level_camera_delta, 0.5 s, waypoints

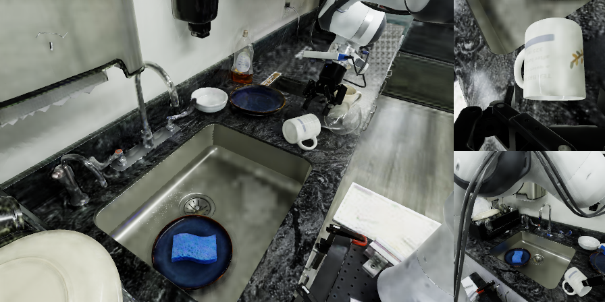R 312 464 756, -35 81 -47, -45 30 84, 87. Camera 693, 3 65 76, 100 -5 0

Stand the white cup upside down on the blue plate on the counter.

R480552476501500500501
